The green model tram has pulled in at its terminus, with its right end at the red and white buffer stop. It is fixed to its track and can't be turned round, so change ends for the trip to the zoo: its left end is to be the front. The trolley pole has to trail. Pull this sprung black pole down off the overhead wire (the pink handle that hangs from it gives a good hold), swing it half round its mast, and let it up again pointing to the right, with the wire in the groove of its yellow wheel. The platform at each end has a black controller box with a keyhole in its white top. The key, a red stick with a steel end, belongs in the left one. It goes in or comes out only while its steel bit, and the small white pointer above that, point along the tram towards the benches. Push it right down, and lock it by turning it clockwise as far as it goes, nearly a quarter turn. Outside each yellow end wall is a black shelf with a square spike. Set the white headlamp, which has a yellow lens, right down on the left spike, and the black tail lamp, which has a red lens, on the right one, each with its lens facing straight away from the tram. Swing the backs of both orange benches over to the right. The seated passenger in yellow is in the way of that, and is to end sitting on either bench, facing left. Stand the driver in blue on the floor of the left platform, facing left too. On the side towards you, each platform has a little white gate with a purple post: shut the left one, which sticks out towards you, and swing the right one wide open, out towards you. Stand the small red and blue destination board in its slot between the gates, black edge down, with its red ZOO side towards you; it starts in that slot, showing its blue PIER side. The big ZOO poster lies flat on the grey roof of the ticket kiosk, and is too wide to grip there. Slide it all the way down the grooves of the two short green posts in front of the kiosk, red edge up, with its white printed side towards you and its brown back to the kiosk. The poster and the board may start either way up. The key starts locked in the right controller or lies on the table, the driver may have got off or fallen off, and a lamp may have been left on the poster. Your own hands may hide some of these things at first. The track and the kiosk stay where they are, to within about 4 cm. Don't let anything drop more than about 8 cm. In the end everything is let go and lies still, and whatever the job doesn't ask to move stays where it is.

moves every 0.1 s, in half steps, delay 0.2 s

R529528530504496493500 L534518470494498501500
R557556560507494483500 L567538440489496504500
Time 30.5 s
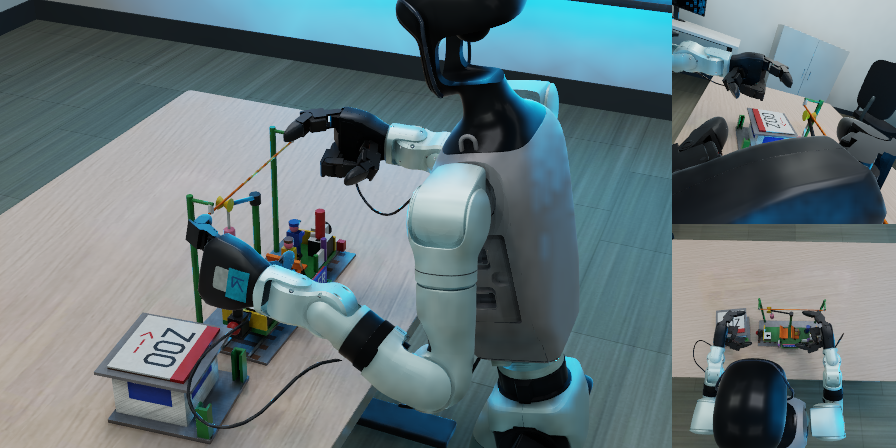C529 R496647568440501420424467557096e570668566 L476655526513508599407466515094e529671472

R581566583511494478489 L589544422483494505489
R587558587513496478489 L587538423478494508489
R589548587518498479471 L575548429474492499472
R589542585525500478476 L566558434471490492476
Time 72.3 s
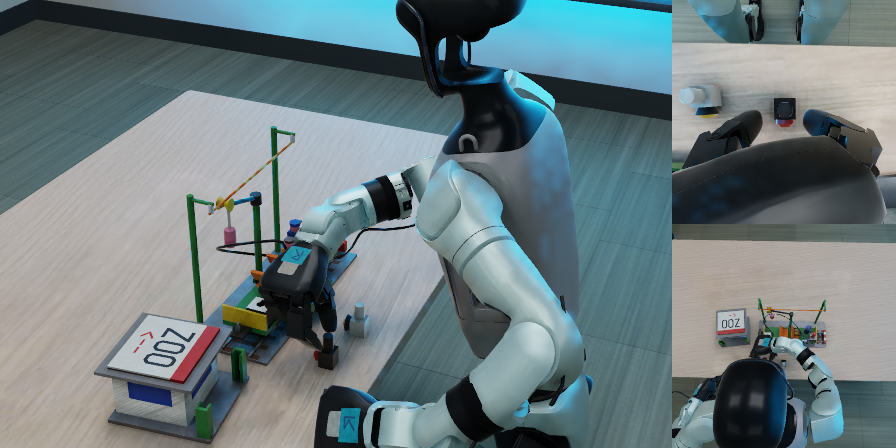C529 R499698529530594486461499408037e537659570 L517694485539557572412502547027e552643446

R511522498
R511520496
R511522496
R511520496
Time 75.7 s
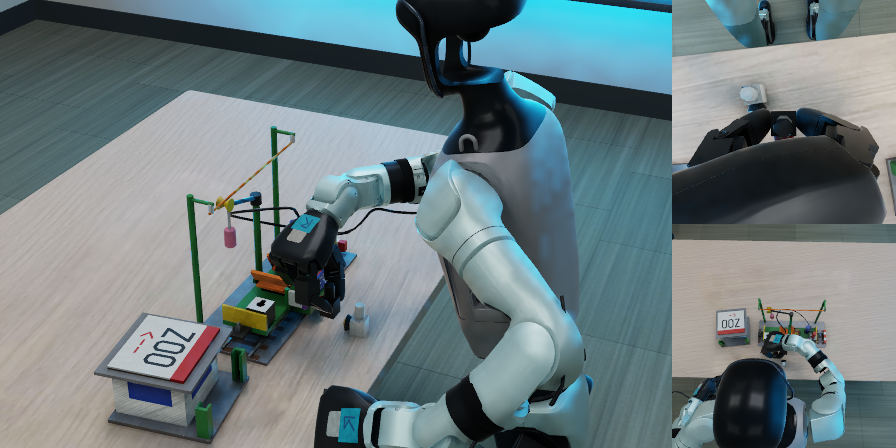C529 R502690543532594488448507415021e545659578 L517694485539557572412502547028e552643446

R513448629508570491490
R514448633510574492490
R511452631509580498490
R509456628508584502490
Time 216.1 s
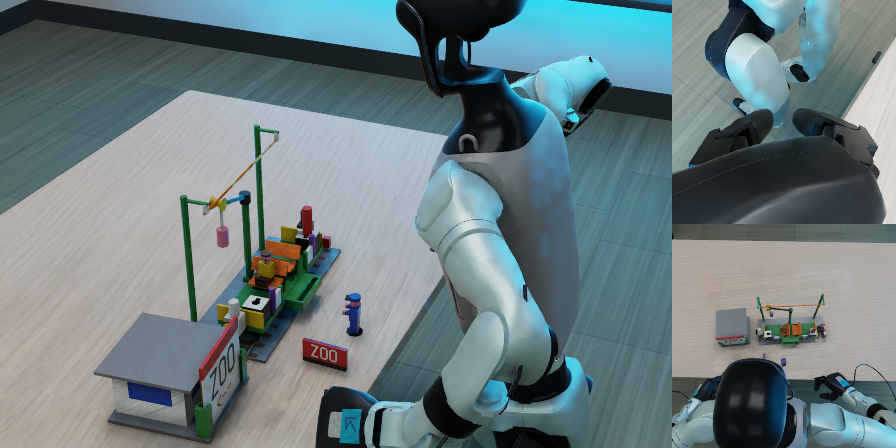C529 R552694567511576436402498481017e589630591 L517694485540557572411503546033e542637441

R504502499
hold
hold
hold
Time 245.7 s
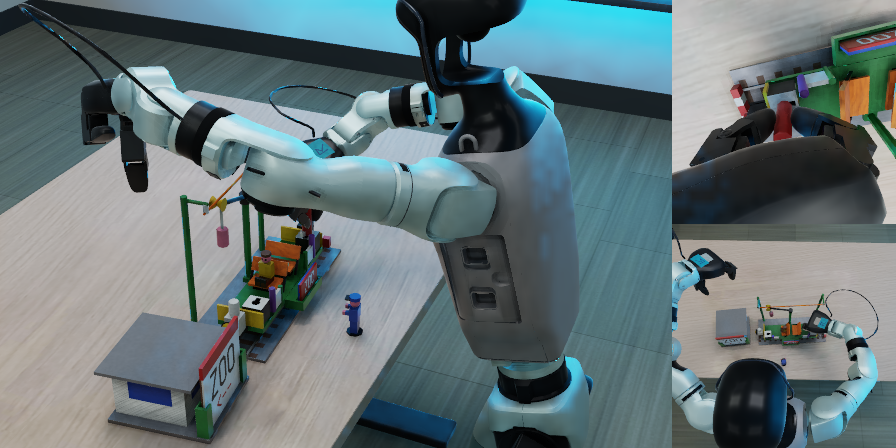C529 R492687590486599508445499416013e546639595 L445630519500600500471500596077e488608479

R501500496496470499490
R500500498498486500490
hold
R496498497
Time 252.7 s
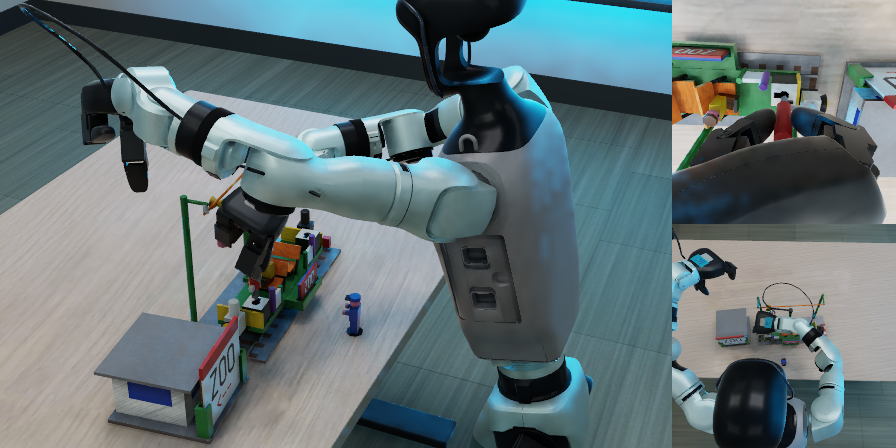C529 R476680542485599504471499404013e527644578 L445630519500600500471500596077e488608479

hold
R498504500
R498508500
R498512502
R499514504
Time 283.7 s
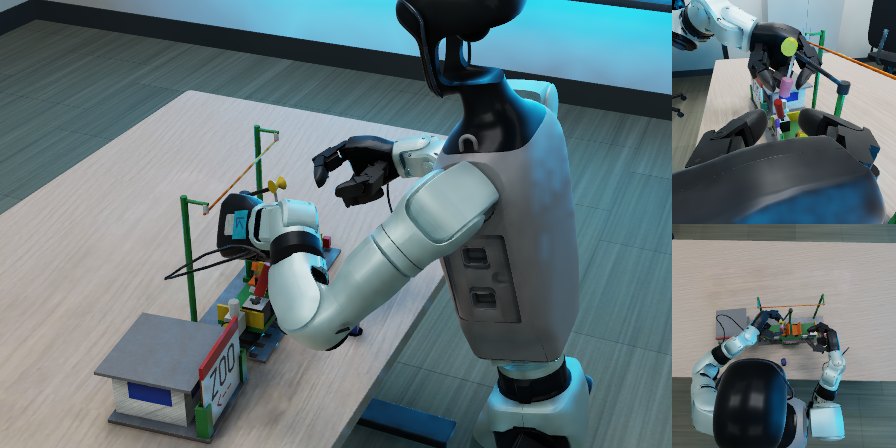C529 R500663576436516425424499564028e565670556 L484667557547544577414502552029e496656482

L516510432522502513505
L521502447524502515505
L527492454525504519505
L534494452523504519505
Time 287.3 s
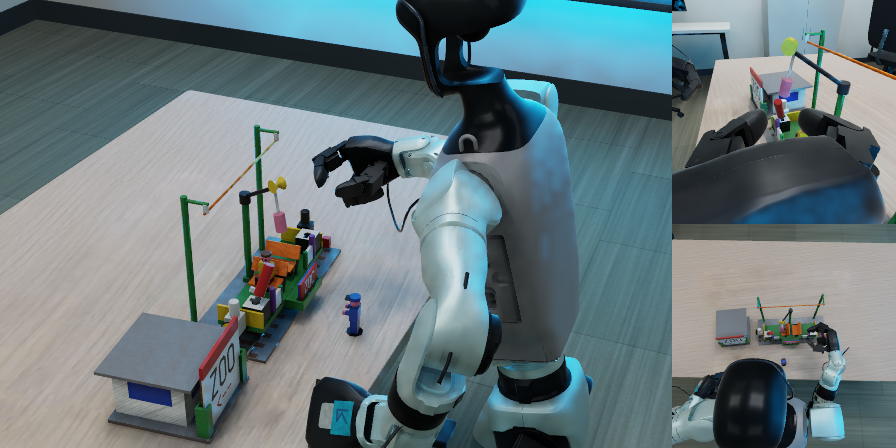C529 R500663576436516425424499564028e565670556 L514692487537557574412497547029e529633441

L516506491495498493500
L516506491497498493500
L516506491495498493500
L512506492
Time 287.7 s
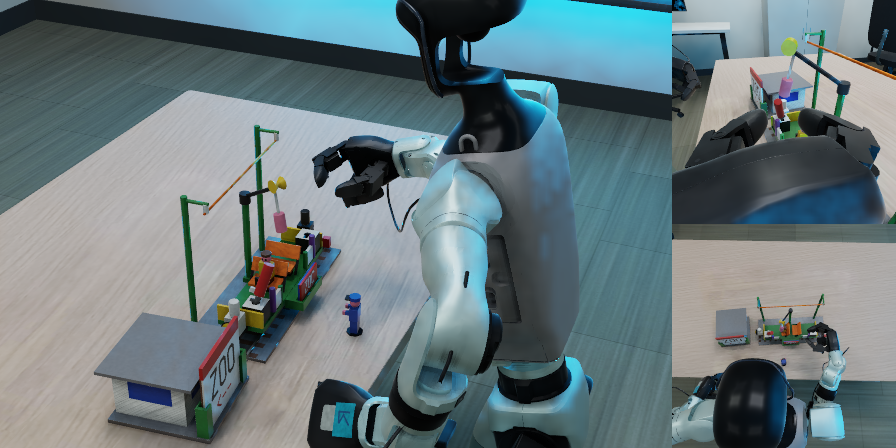C529 R500663576436516425424499564028e565670556 L515692486537557573412498547029e529633441

L509504494
L504502499
hold
hold
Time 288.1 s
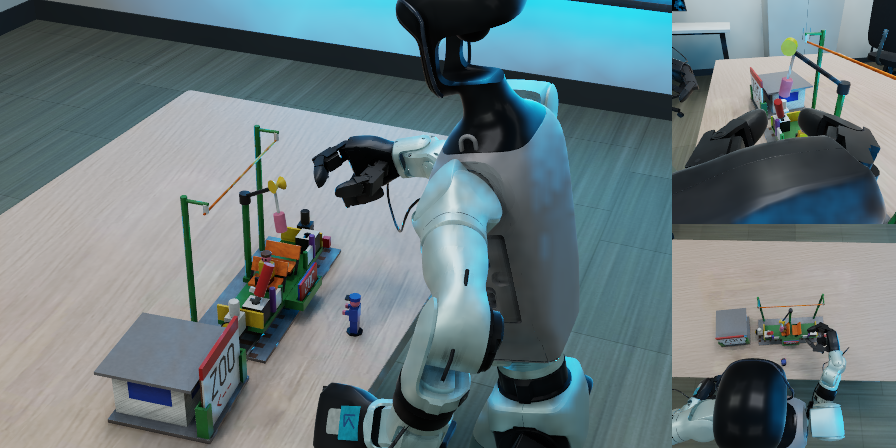C529 R500663576436516425424499564028e565670556 L517693485538557572411501546029e529633440

hold
hold
R486504487e495500497
R458508457498500500500e484500487
R433512426e474500478
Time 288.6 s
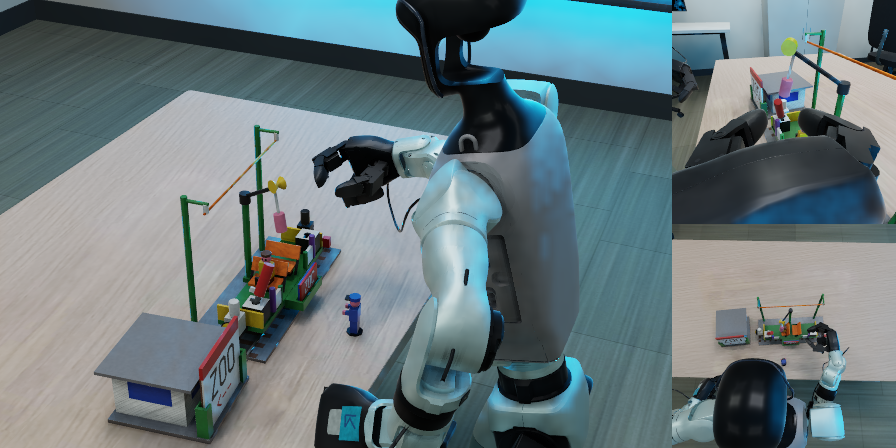C529 R499663576436516425424499565028e564670556 L517693485539558572411502546029e529632440

R438510424e474500478
R465506452e486500489
R486504479
R495500493
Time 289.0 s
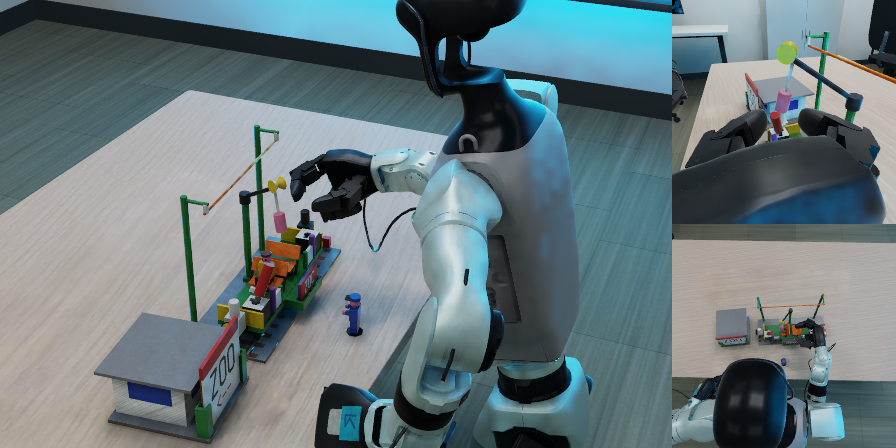C529 R491664567436515425424500565028e561670554 L517693485539558572411502546029e529632440

hold
hold
hold
hold
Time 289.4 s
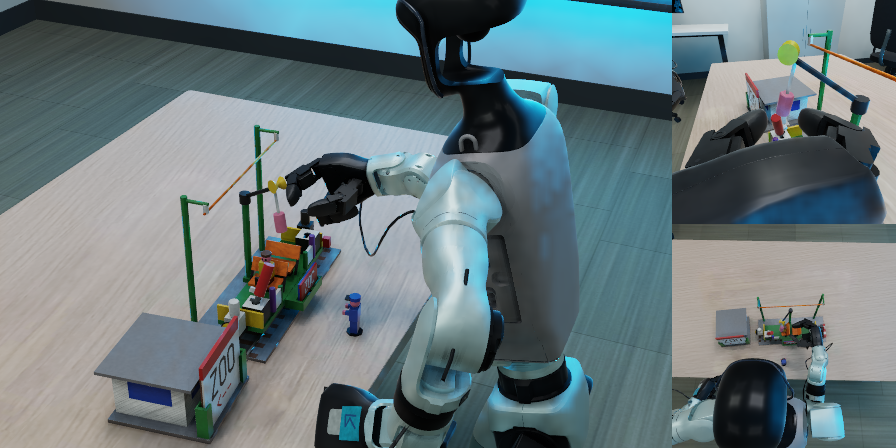C529 R490665564436516425424500565028e561670553 L517693485539558572411502546029e529632440

hold
hold
R488502487502498502500
R488502487e496500501 Le500502500
R482504478
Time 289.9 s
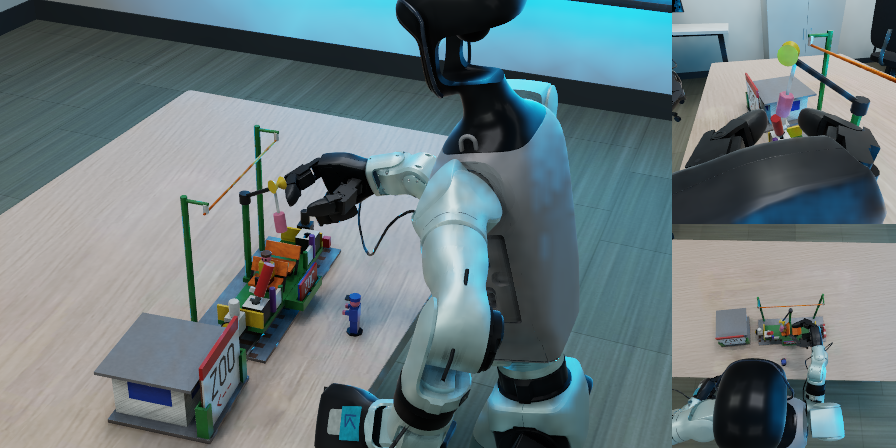C529 R489665564436516425424500565028e561670553 L517693485539558572411502546029e529632440

R485502481
R491502486e497500504 Le500502500
R489502485
R491500486e499500506 Le500502500
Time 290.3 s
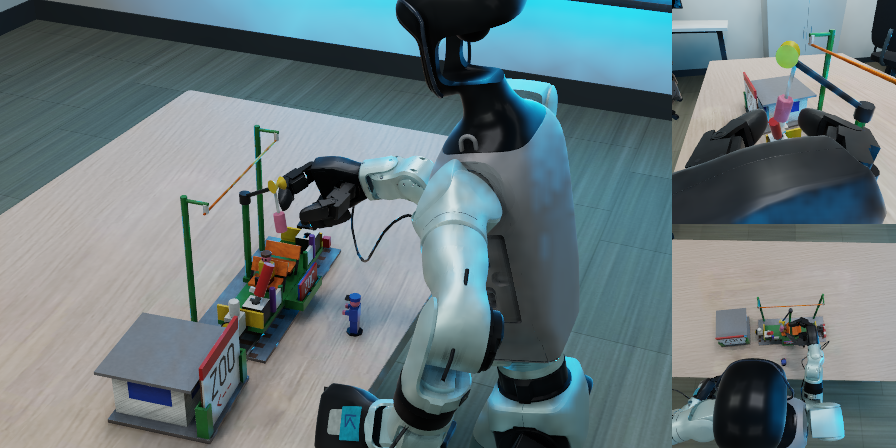C529 R487666562436517425424499565028e560670553 L517693485539558572411502546029e529632440

R489504484
R487504481
R491502486e496500501 Le500502500
R494500489
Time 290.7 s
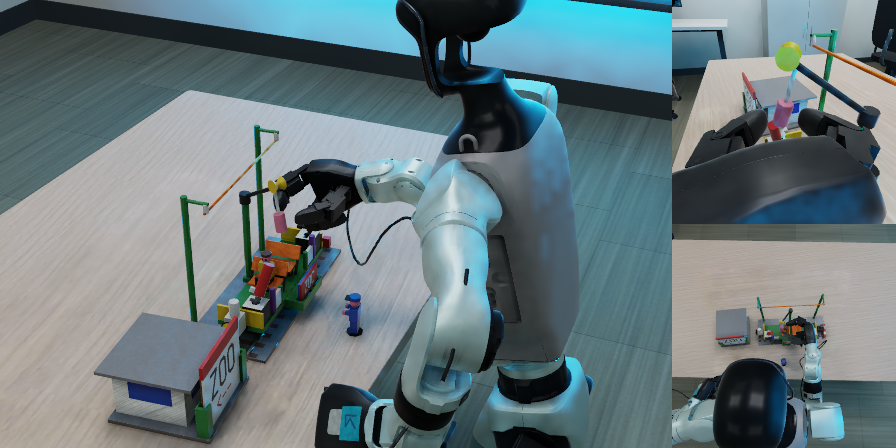C529 R485666560436518425423498564028e559670553 L517693485539558572411502546029e529632440

R494502489
R490502488
R492502490e497500504 Le500502500
R492500488
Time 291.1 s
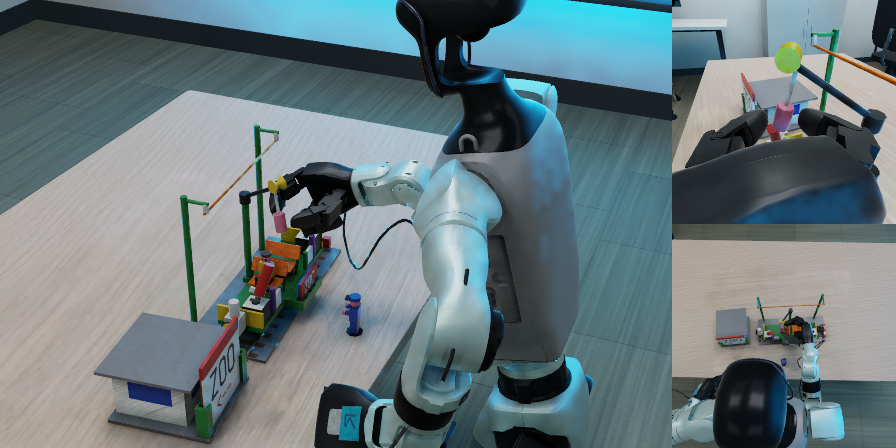C529 R484666558436518425424499564028e559670553 L517693485539558572411502546030e529632440

R491500484
R494502491e498500502 Le500502500
R494502491
R497500493
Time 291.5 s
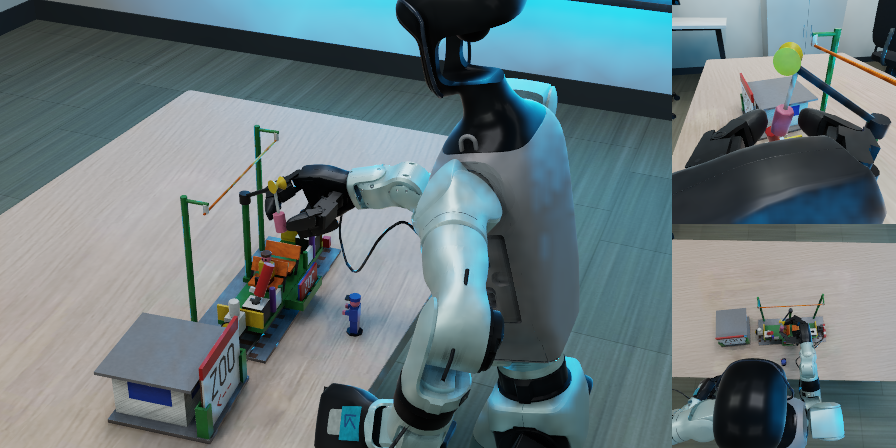C529 R483667556436518425424498564028e558670554 L517693485539558572411502546030e529632440

R497502495
hold
hold
hold
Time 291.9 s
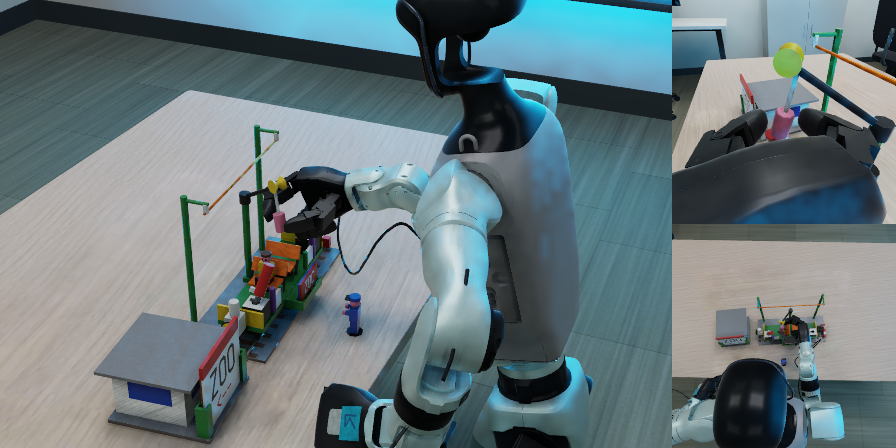C529 R482667556436518425423498564028e558670554 L517693485539558572411502546030e529632440

hold
R500498498498498502470
R500498500500498502470
R500498500500498502479
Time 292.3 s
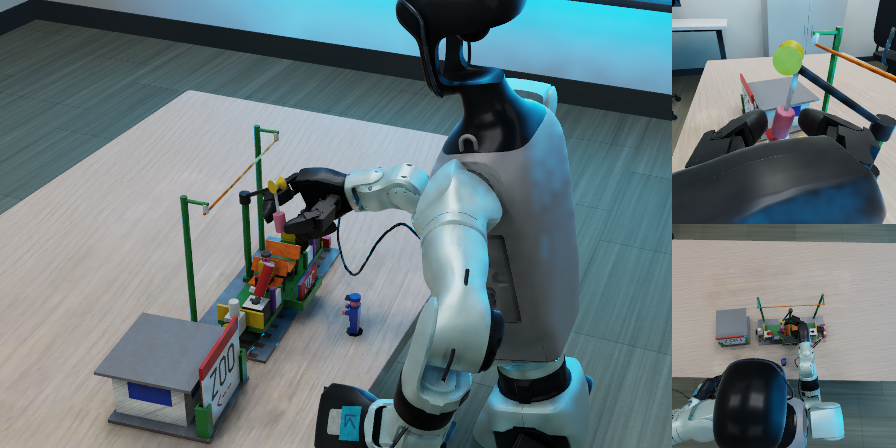C529 R482667555437518425423499564025e558670554 L517693485539558572411502546030e529632440

R500498500500500500486
R500498500500500500486
R500498500500500500486
hold
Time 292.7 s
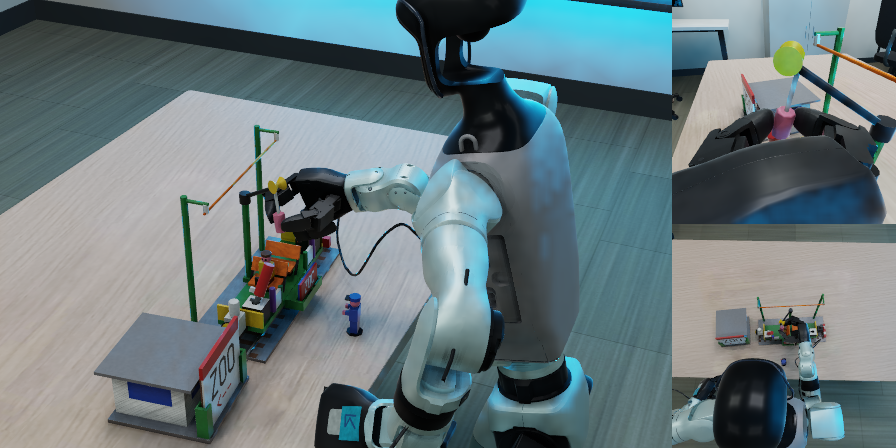C529 R482667555437517424423499564017e558670554 L517693485539558572411502546030e529632440

hold
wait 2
R511502515
R525506529
R531506541
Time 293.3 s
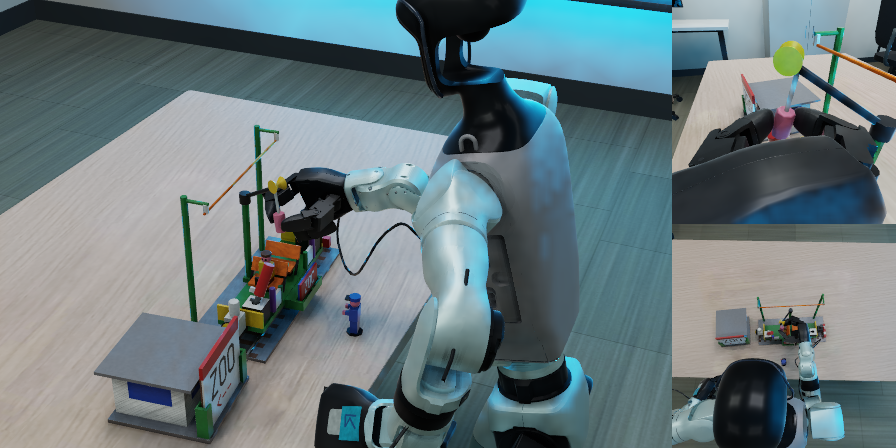C529 R482667555437517424423499564016e558670554 L517693485539558572411502546030e529632440

R529506547
R522504551
R520502555
R511504557498506500490
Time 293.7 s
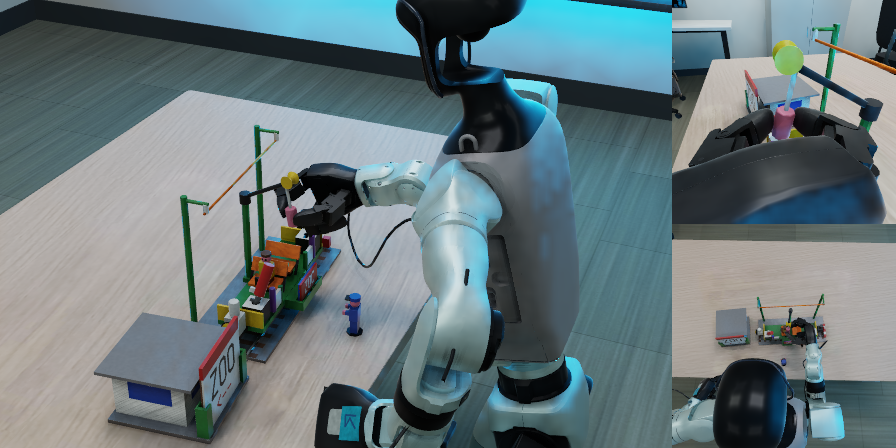C529 R486668560438517423422499563016e561670556 L517693485539558572411502546030e529632440

R504506560498510500490
R495512558498518500490
R488516559500524502490
R481520553500532502490
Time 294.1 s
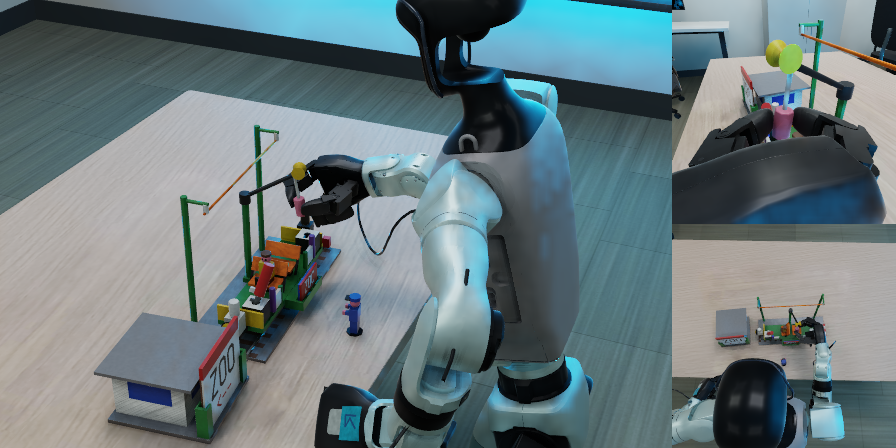C529 R488668569437516424423500564016e562670560 L517693485539558572411502546030e529632440

R477522546498536502490
R474524540498540498490
R471524535501542496490
R469520531502538492490
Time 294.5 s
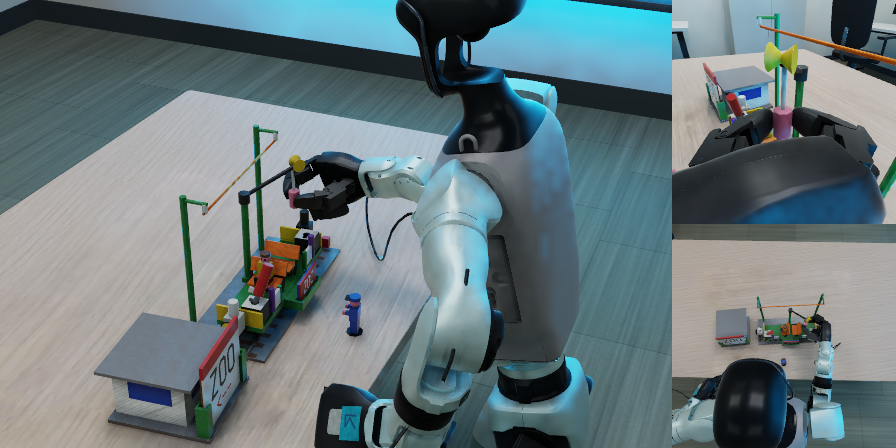C529 R486670579424515437436498577015e560670560 L517693485539558572411502546030e529632440

R471516525502530490490
R472514517502522490490
R477514512504516489490
R482512507505510487490
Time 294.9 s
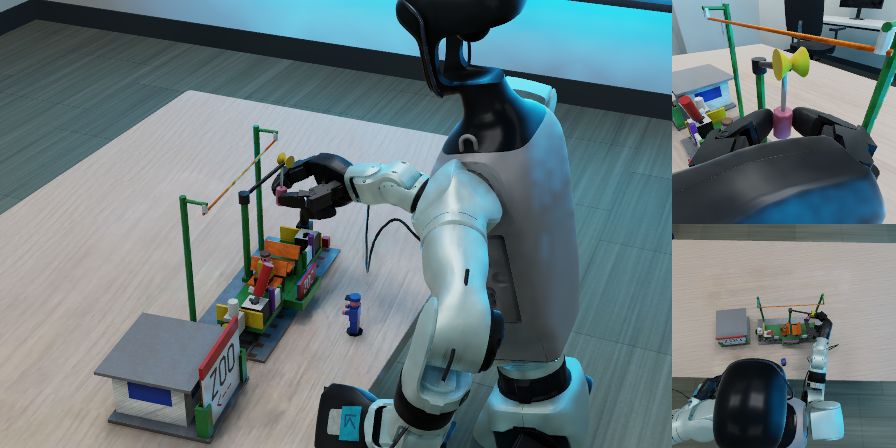C529 R480672585411518459458498591015e553669557 L517693485539558572411502546030e529632440

R485512503503504486490
R485514501503504486490
R484514501501504486490
R484514501503504486490
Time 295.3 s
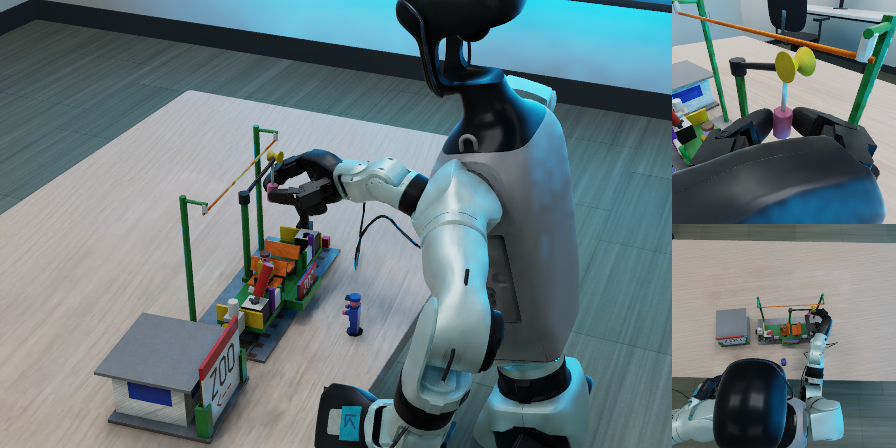C529 R476672588409522466464497593015e549668557 L517693485539558572411502546030e529632440

R490512500502502490490
R495512497500498492490
R499512494499498494490
R500512492499498494490
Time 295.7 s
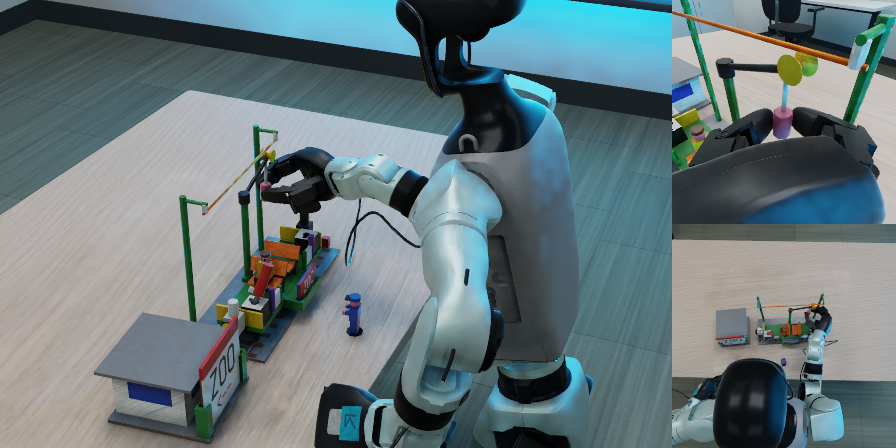C529 R474672589409526469467498594015e546667557 L517693485539558572411502546030e529632440

R500512492
R499512494
R499510494
R499508494
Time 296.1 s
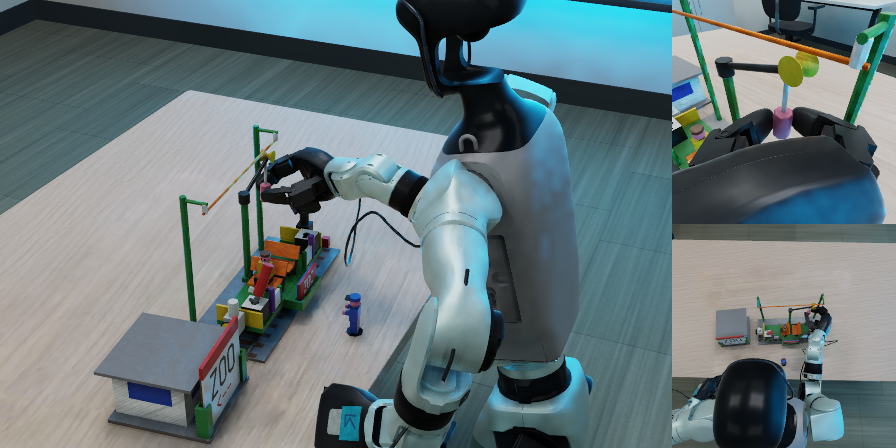C529 R474673589409527469467498594015e546667557 L517693485539558572411502546030e529632440

R501506496
R500504498
R500504498
hold
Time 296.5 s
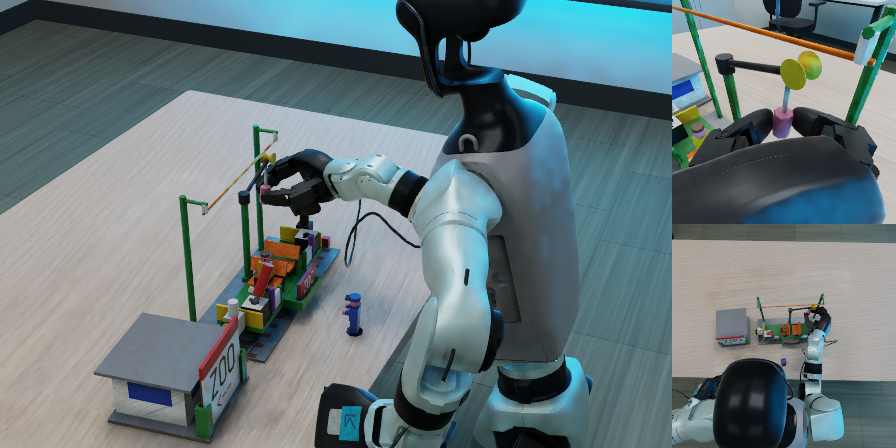C529 R474674588410529468466498594015e546667557 L517693485539558572411502546030e529632440

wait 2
R498502498
R496502497
R498496502
R499488504501500496490
R501482506501500494490
R501474506503498495490
R499476506
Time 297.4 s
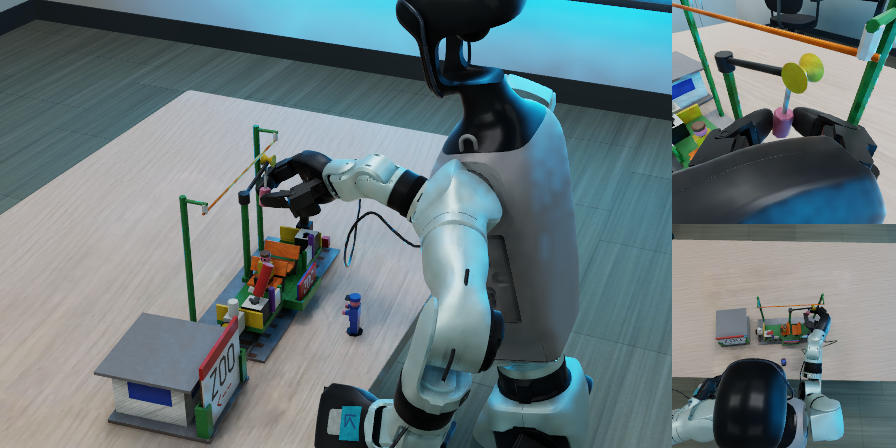C529 R474674588411531468466500594016e546667558 L517693485539558572411502546030e529632440

R497478505
R497482505503502505490
R497482505503502507490
R497482505503502507490
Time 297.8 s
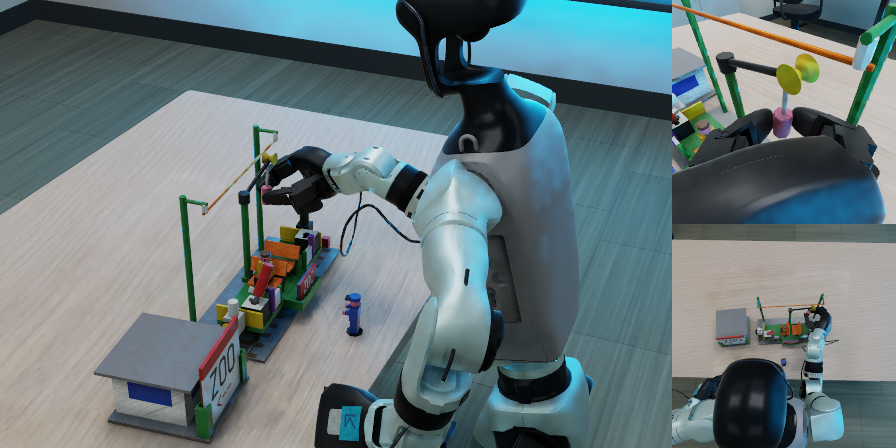C529 R474674588412535467465502594016e545667559 L517693485539558572411502546030e529632440

R495484505503500507490
R495486503
R498492502
hold
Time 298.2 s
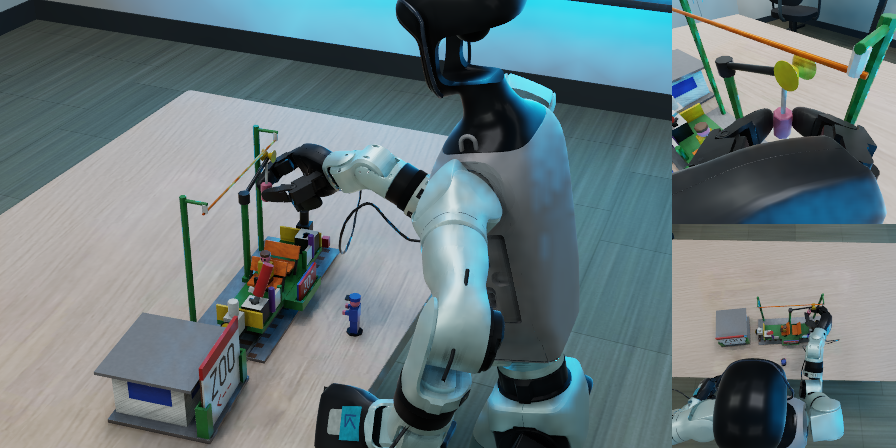C529 R474672589412534467466501594015e545666559 L517693485539558572411502546030e529632440

hold
hold
hold
R500500498500500500523
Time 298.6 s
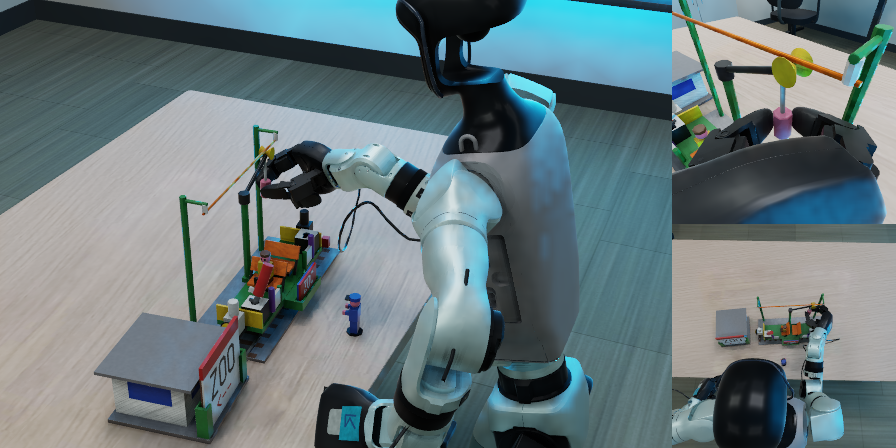C529 R474671589411533468466499594015e545666559 L517693485539558572411502546030e529632440

R500500498500500500523
R500500498500500500518
R502504502498502498512
R503506505501502496509
R503506505501502496507
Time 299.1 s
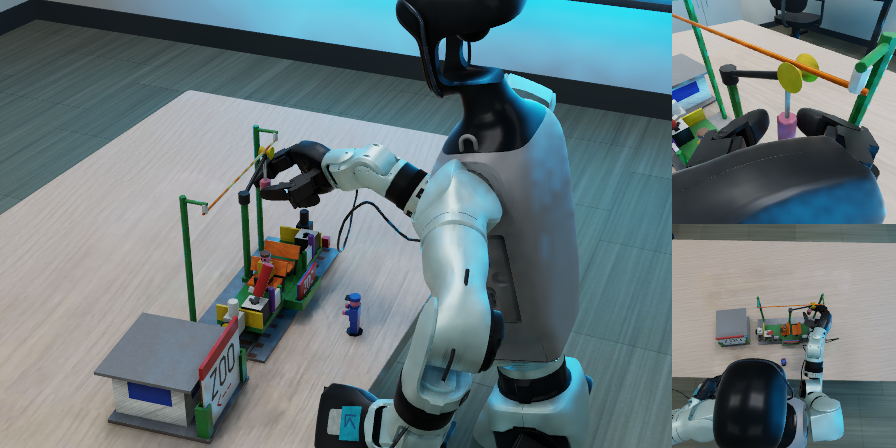C529 R473671588411531466464499593025e545666559 L517693485539558572411502546030e529632440

R503504505500502498506
R502504502500502498506
R502502502500502500505
R502502502500500500505
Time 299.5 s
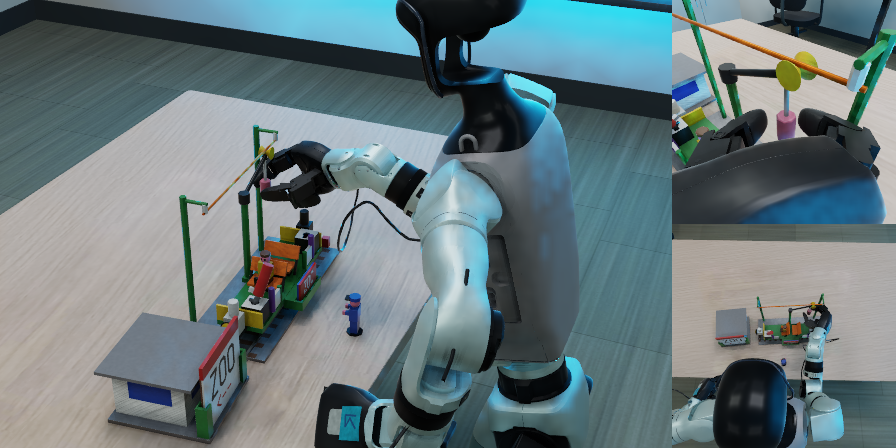C529 R474671588411532466464499593028e545666559 L517693485539558572411502546030e529632440

R500502500498500500505
R500502500498500500505
R500502500500500500505
R500500500500500500505
R500500500500500500505
